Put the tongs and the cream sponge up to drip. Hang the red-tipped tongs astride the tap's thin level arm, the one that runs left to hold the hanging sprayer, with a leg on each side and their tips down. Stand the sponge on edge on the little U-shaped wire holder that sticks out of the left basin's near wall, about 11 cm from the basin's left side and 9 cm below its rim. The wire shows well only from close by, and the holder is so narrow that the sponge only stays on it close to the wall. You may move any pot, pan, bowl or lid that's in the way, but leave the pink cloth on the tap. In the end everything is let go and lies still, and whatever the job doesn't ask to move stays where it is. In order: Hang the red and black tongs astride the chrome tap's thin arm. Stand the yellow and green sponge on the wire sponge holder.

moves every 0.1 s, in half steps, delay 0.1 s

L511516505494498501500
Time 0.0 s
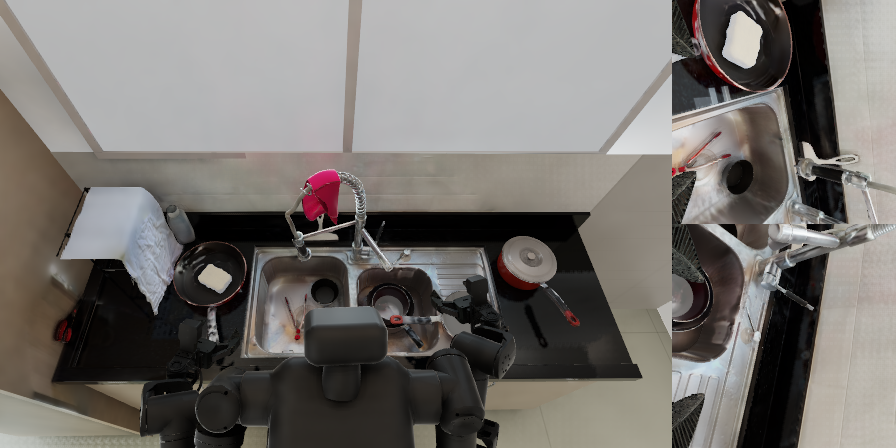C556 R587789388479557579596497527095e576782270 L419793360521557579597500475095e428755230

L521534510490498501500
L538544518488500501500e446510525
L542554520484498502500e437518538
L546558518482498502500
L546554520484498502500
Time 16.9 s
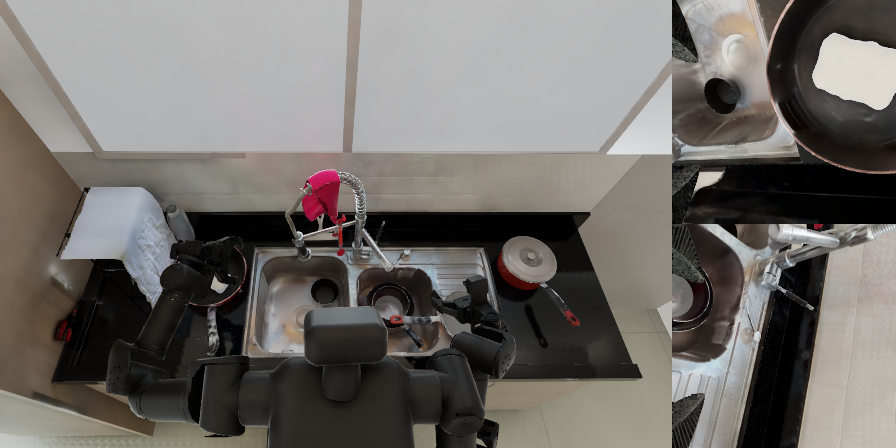C556 R587789388479557579596497527095e576782270 L424802412531590529516465592089e385754309

L451514513492512519500
L449512515494512519500e489464533
L439520514490514523500e492460537
L447516511492510519500
L449514513494510519500
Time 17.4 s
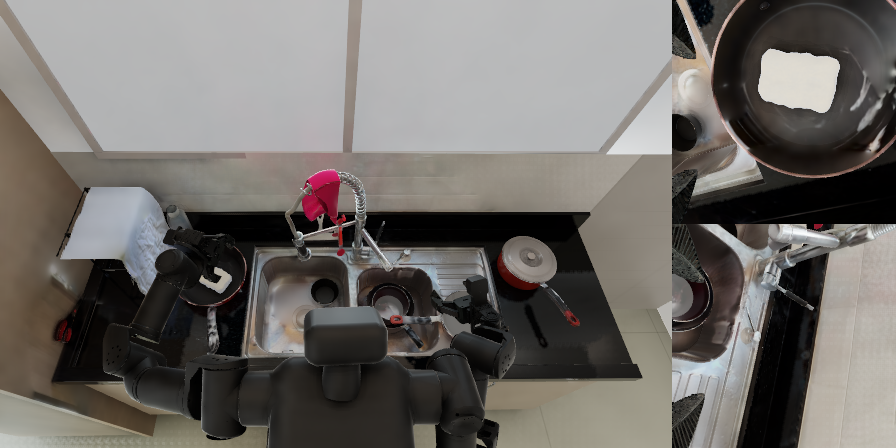C556 R587789388479557579596497527095e576782270 L410807414516597518532477592093e384747318

L441520512492514523500
L453516513494510517500e501474532
L461510512493508515500e501470530
L457510508494510517500
L463510510495508515500
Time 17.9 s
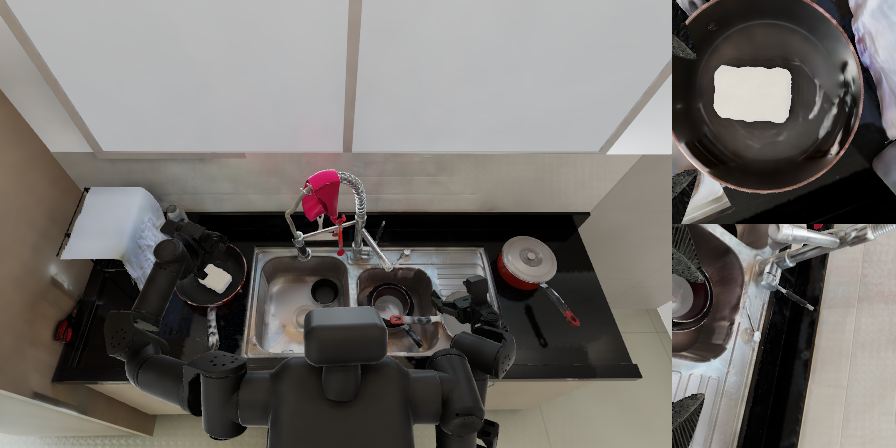C556 R587789388479557579596497527095e576782270 L398812416501599511545490589093e386743325

L471508507495506511500
L477506506497506508500e500480516
L486502505e495476509
L486500501498502504500
L484502502498502504500
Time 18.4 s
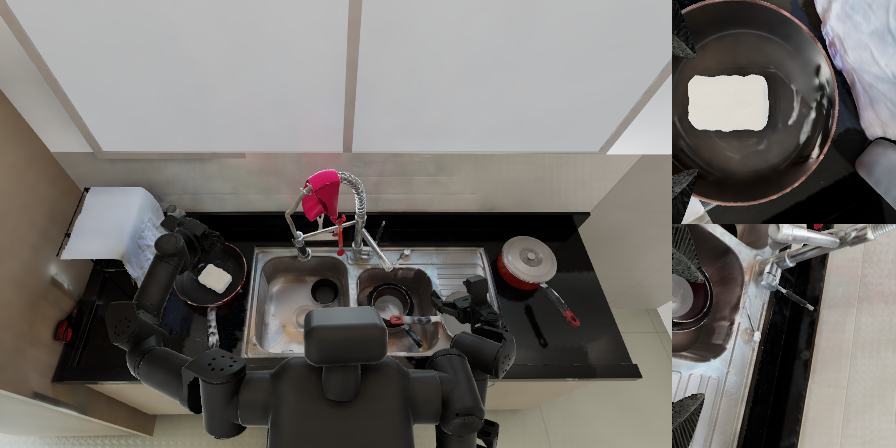C556 R587789388479557579596497527095e576782270 L393814417494600508549496587093e387740329

L484504502
L488504503498502504500
L488502503e499482510
L492502503498502502500e497478508
L482500502498502504500
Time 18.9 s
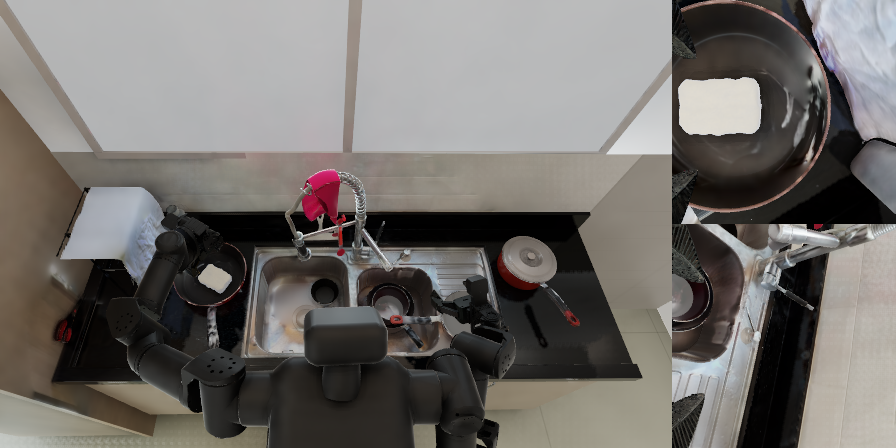C556 R587789388479557579596497527095e576782270 L391815418491599506551500586093e387739331

L490500503
hold
hold
hold
hold
hold
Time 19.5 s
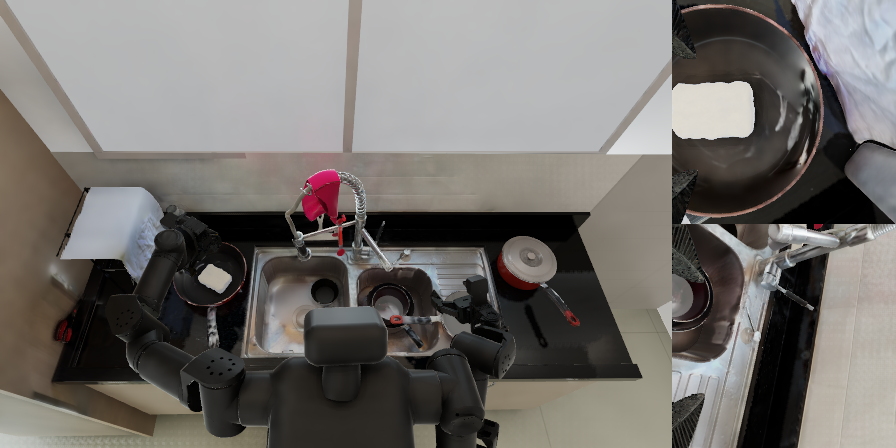C556 R587789388479557579596497527095e576782270 L390815418490599506552500586093e388738332

hold
L492516501498498498495
L488532503497496494495
L488552503495496492500
L486566503495496492500
L488558503495496494500
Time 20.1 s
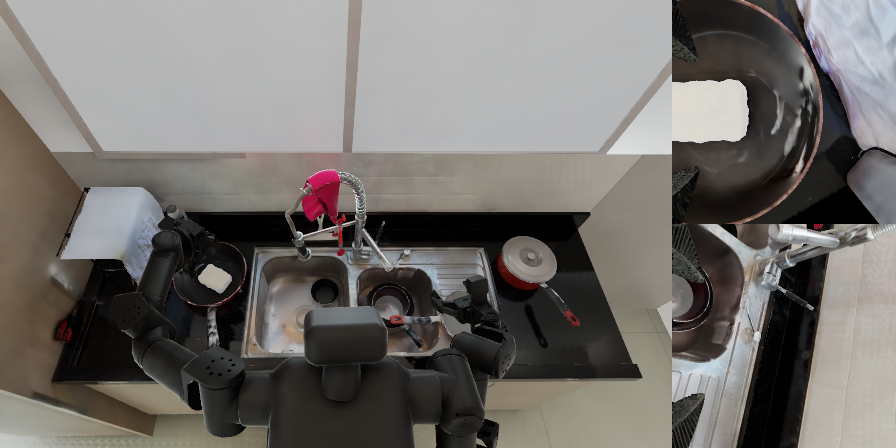C556 R587789388479557579596497527095e576782270 L387825419495600504550499587089e392739336

L490556501496496496500
L494560505
L496558498
L498546498
L500530498498498498472e541500532
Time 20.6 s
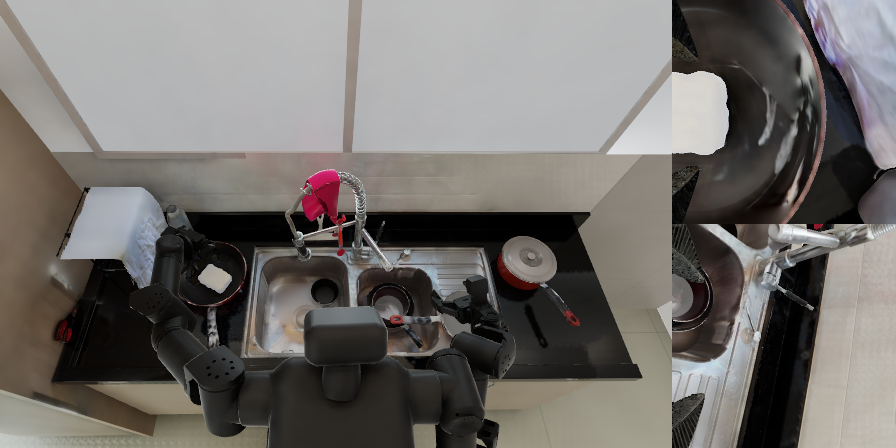C556 R587789388479557579596497527095e576782270 L386839419497600502549500587089e401742344

L502518500498498498472e535496529
L498506502500500500477
L498500500500500502489
Le493504495
L502504498
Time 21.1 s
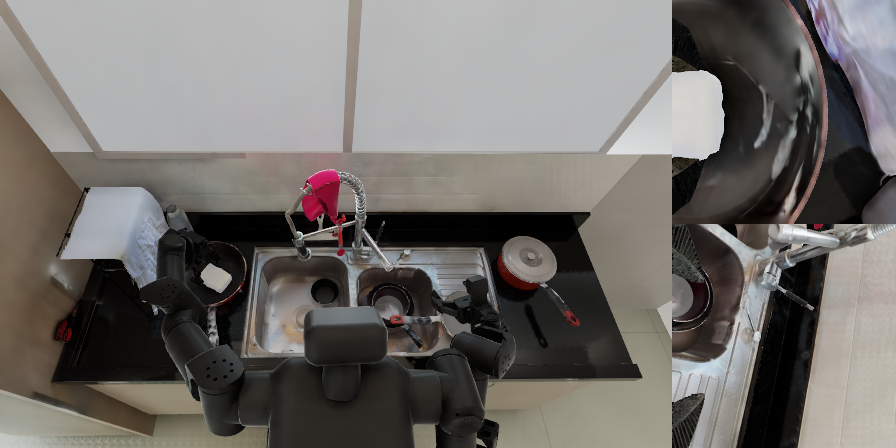C556 R587789388479557579596497527095e576782270 L386841420497600502548500587064e405741347

L504488498e481502486
L504474496
L507446491502504502507
L515424490504506502500
L529412485509510505500
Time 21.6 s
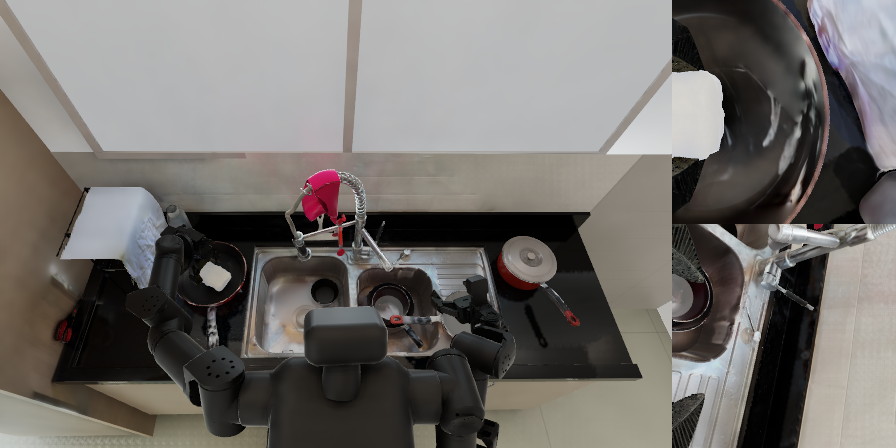C556 R587789388479557579596497527095e576782270 L387831418497600502549500587064e395741338

L536410480511512507500
L534430481509512505500
L525450486509508505500
L511474491504504504500
L504490498
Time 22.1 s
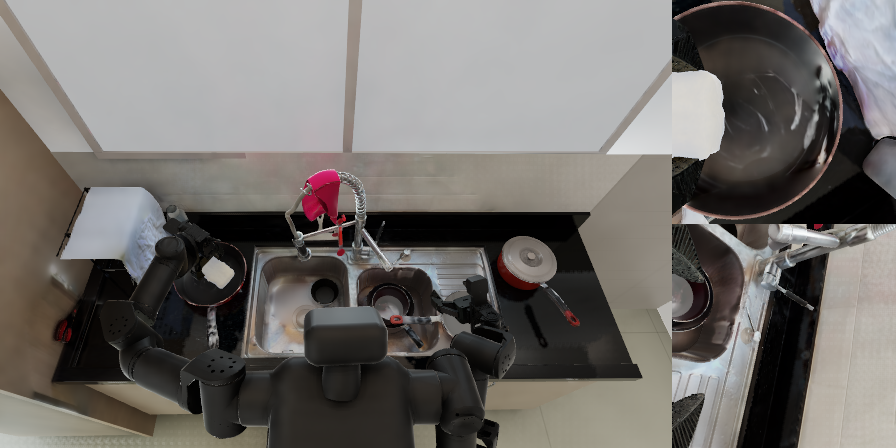C556 R587789388479557579596497527095e576782270 L394816414493599509556496583064e384738327

L498496500
L498496502
L498494502
L498494502
L500496502
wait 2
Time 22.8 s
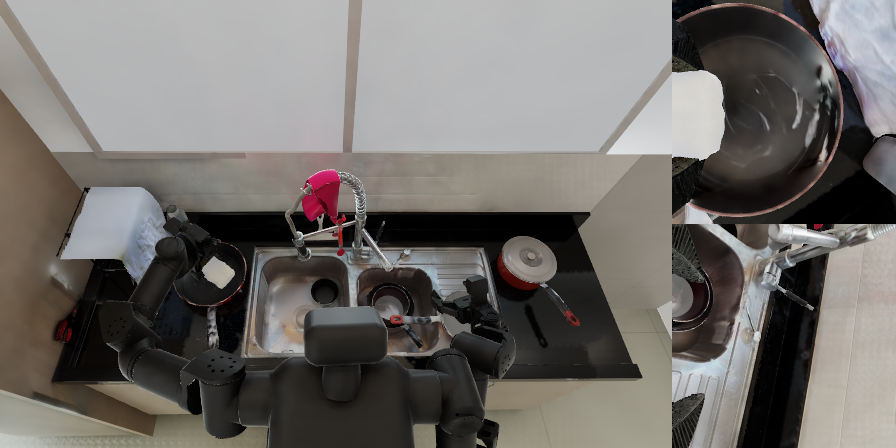C556 R587789388479557579596497527095e576782270 L394816414493599509556496583064e383737325

hold
L515490488504504502500
L532482479508508503500
L549490469513514507500
L559500462515518511500
L557506462513518509500
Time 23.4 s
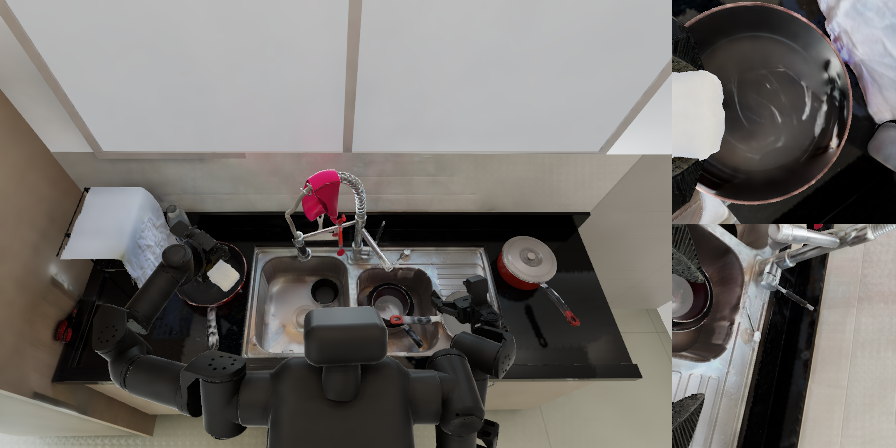C556 R587789388479557579596497527095e576782270 L403813410488597519562492578064e380736319

L555520462513520509500
L555528462517522512500
L549528463511518509500
L548532461511518507500
L549532467517520510500
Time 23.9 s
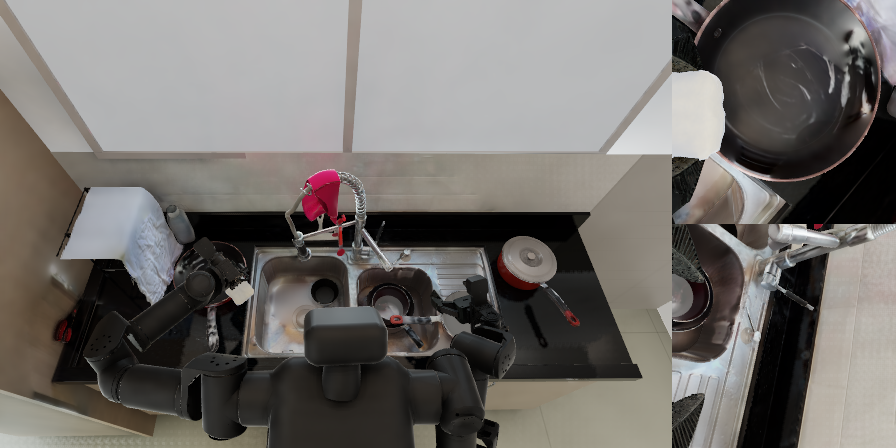C556 R587789388479557579596497527095e576782270 L414817403484592536575488565064e377736312

L547534463511516507500
L547534463511516507500
L551532465515520511500
L550534461509518507500
L549536463511518507500
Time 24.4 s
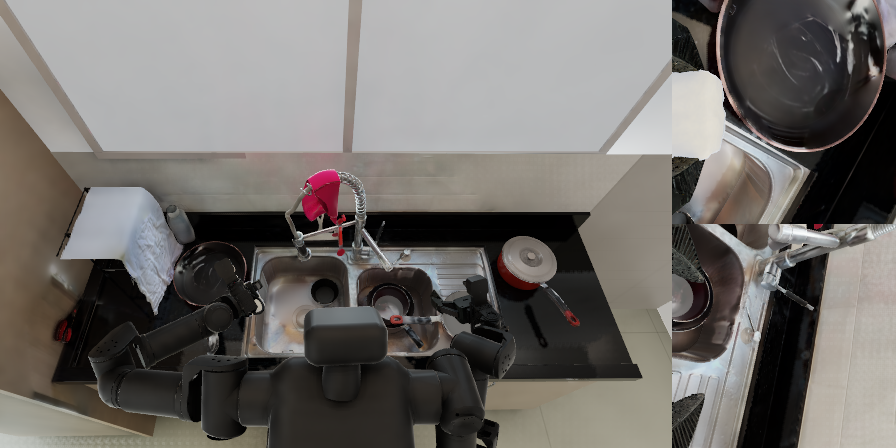C556 R587789388479557579596497527095e576782270 L426825395483585550586488550064e377740308

L553534467517520508500
L550536461509516505500
L546536461511516507500
L549536467517520510500
L542542462509516507500
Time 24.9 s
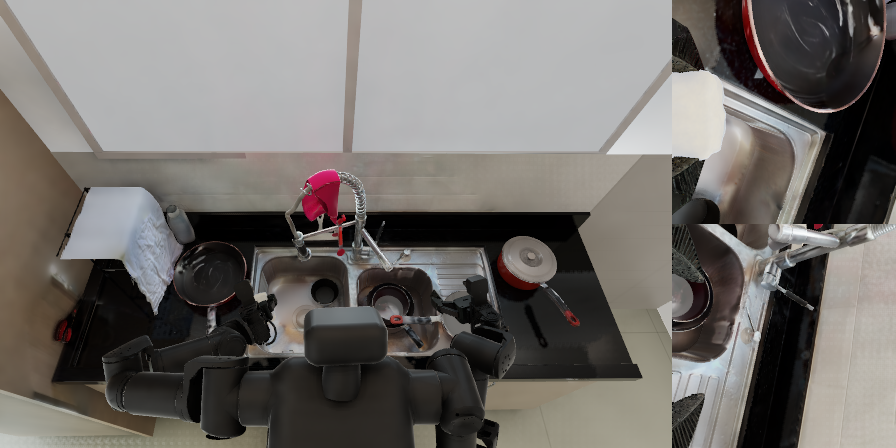C556 R587789388479557579596497527095e576782270 L438831389485573566594489533064e380748305

L541540466509516507500
L545540469517520510500
L539542466511516507500e522540476
L537544464509516507500e524540474
L543542470515518511500
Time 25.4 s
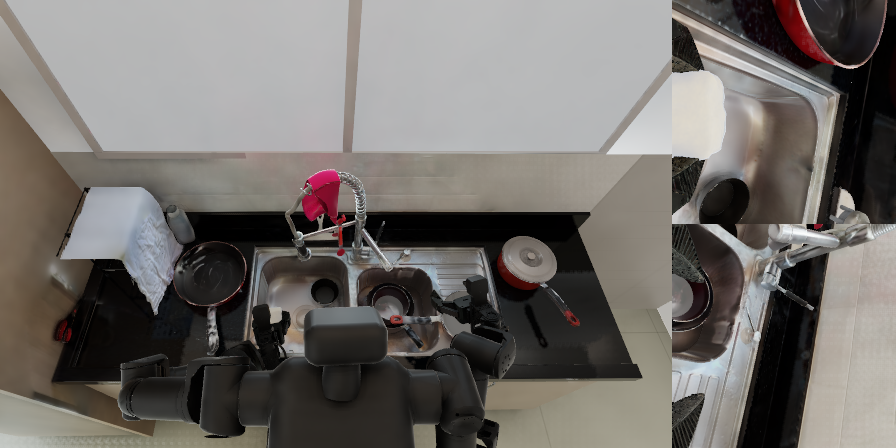C556 R587789388479557579596497527095e576782270 L448838383491563577598493517064e386757301

L537542468511514509500
L534538458505516508500
L538534454503518508500
L532532457501514506500
L520518454486508503500
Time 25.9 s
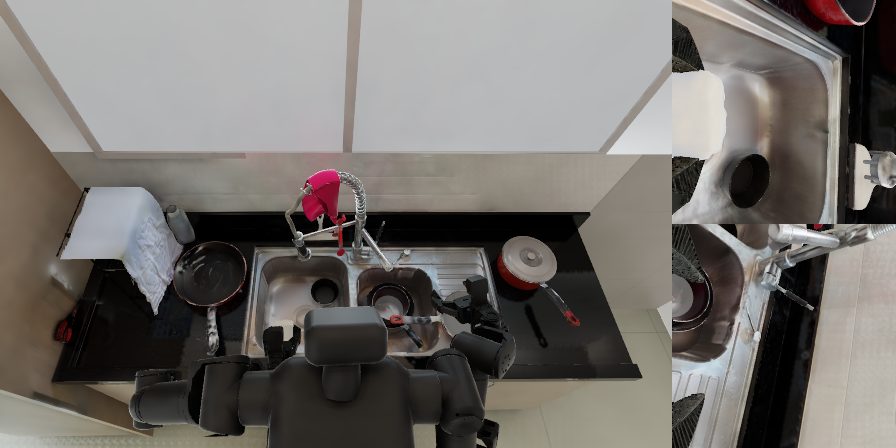C556 R587789388479557579596497527095e576782270 L457846375498557582600499503064e390763298

L509506449472504501500
L506496457466504499500
L505500465462502500500
L501502474462502500500e485480514
L502500480464502500500e491484515
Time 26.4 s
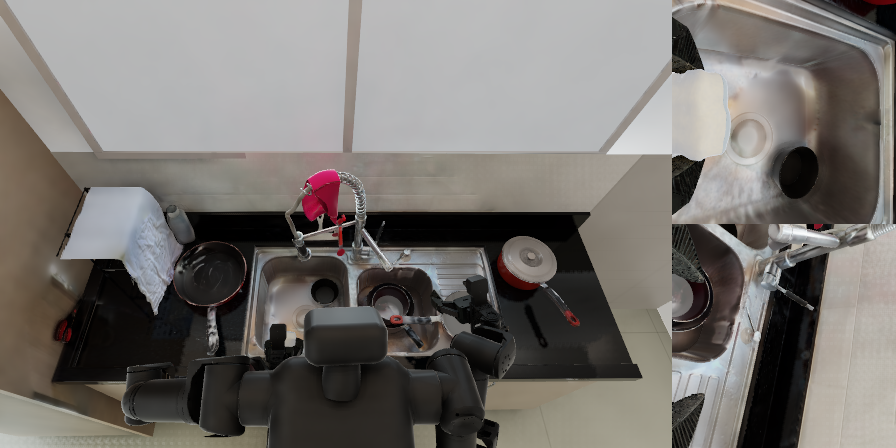C556 R587789388479557579596497527095e576782270 L459849363500580560600500500065e386758301

L500502482466500499500
L502506484464500502500
L501512490464502502500
L502516496466502499500
L498510502482500500500
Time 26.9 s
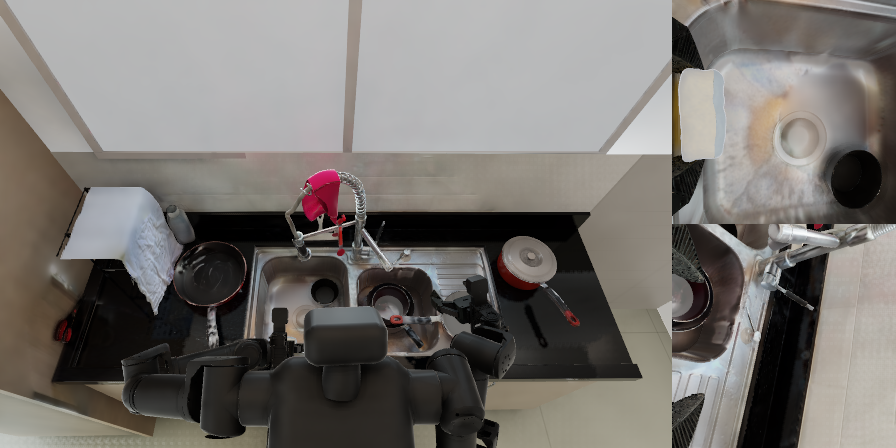C556 R587789388479557579596497527095e576782270 L459852358500596530600500500065e386757307

L498510504488500501500
L500516496484500500500
L500514498484500500500
L500512496484500502500
L500510496488502501500
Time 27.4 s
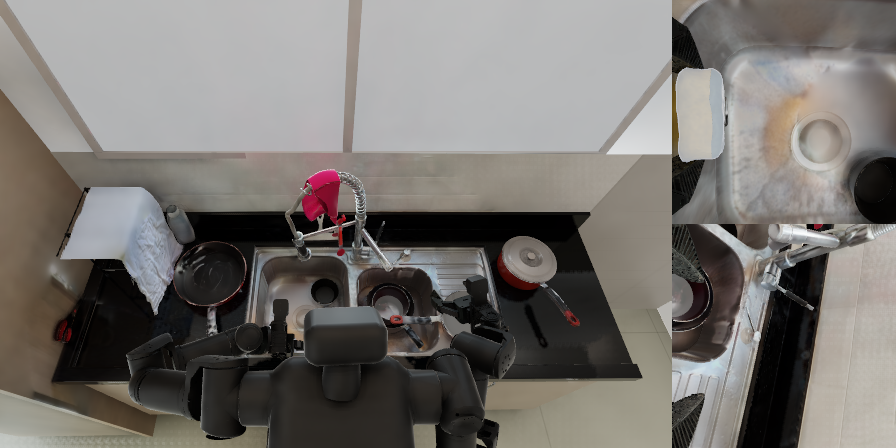C556 R587789388479557579596497527095e576782270 L459854358500598519600500501064e388757312

L500512496490502499500
L499512494488500499500
L499512494488500501500
L502506498492500501500
L502504498
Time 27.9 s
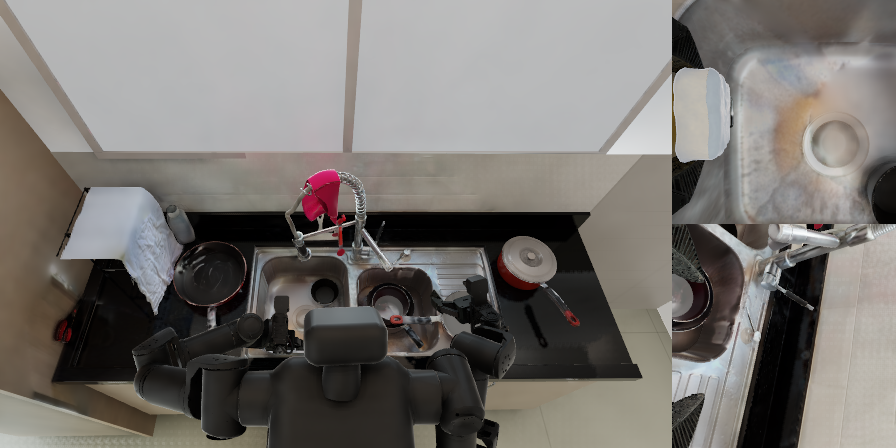C556 R587789388479557579596497527095e576782270 L459857357500600509600500501064e390758315

hold
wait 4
L499500494
L501500492
L501500492
L499500492
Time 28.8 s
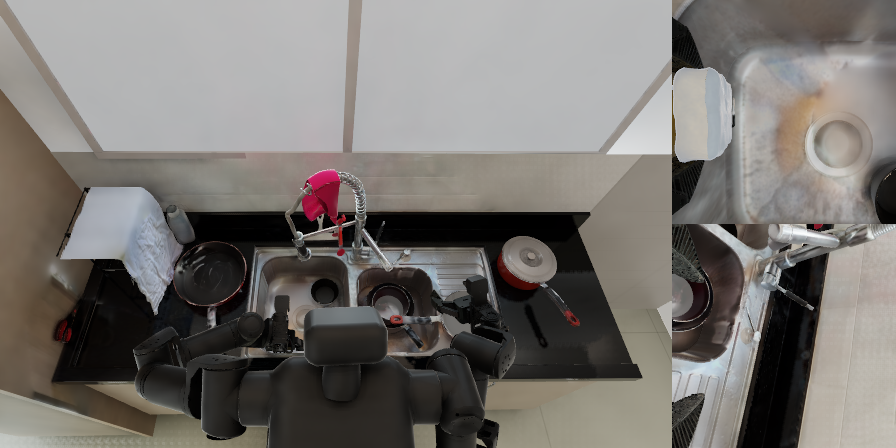C556 R587789388479557579596497527095e576782270 L459857356500600508600500501064e391759315

L500500496500500500530
L500500498500500500530
L498500500500500500524
L496500504500500500511
L498490516
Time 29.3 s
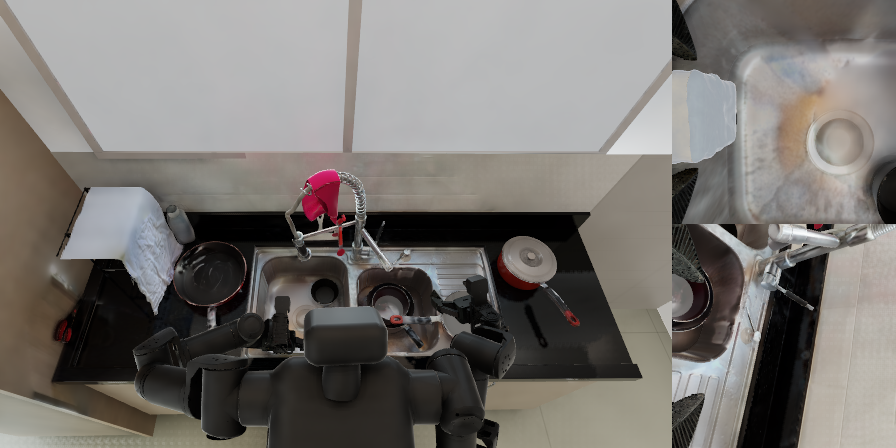C556 R587789388479557579596497527095e576782270 L460857356501600508600499500094e391758316

L497482528
L497462551
L498448564
L498424564
L497408553
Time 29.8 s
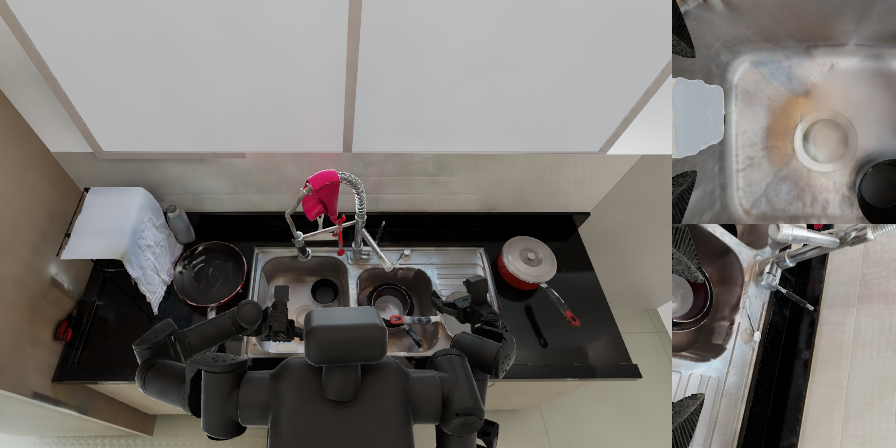C556 R587789388479557579596497527095e576782270 L459847364500600506600500501094e390755320

L496390541
L493382533
L495402527
L496426522
L499460514e491474513
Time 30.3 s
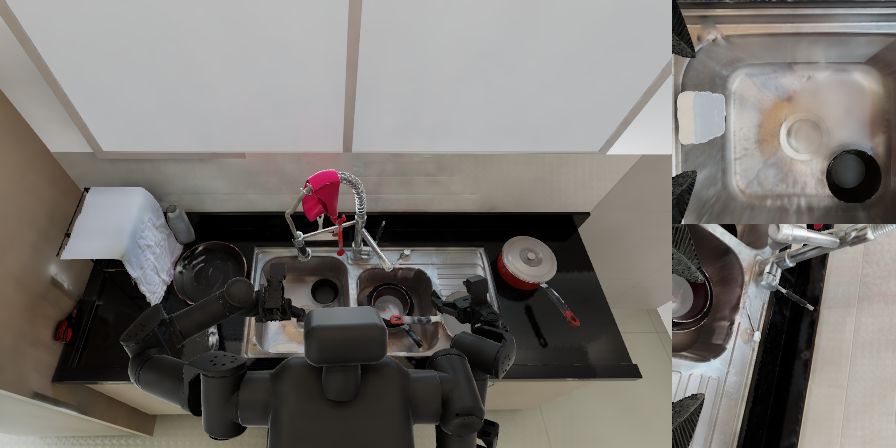C556 R587789388479557579596497527095e576782270 L458823369500600507600500500094e387748323

L499484512e495482511
L497496506
L498496504
L500496504
L500496504
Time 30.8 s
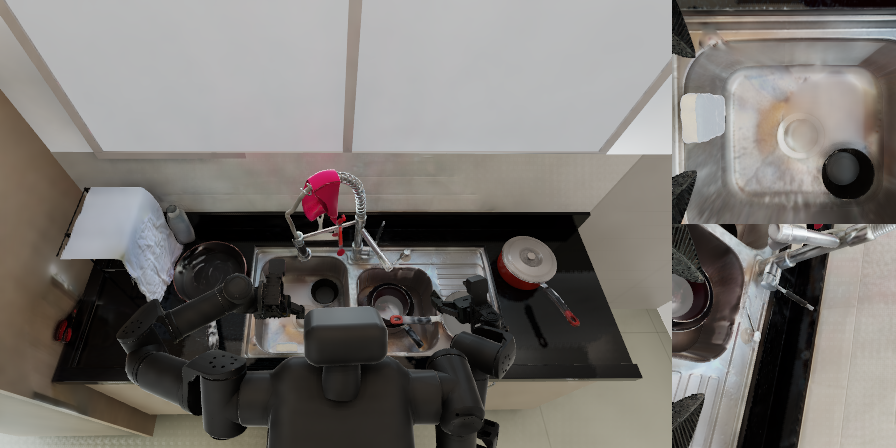C556 R587789388479557579596497527095e576782270 L458821370500600508600500500094e387746324

L500498504
hold
hold
hold
hold
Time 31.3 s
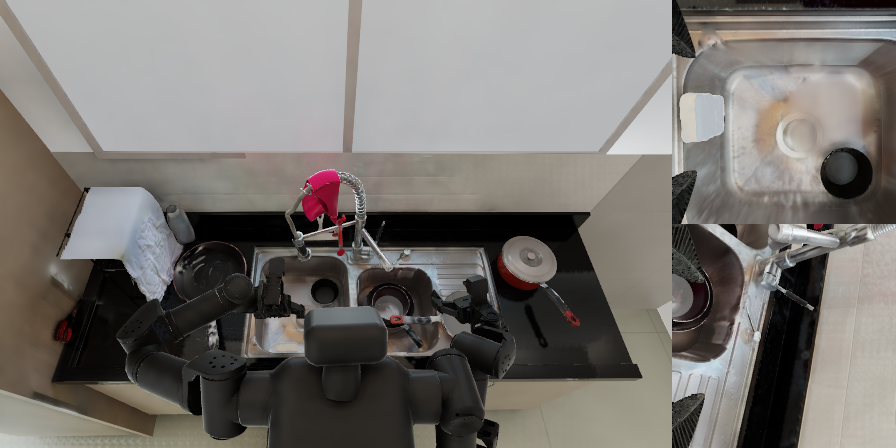C556 R587789388479557579596497527095e576782270 L458821371500600508600500500094e387746324

hold
hold
hold
hold
hold
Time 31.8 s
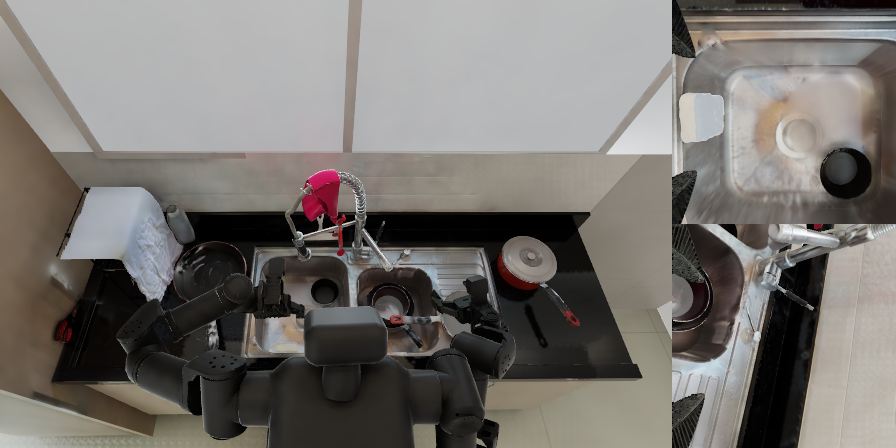C556 R587789388479557579596497527095e576782270 L458821371500600508600500500094e387746324

done
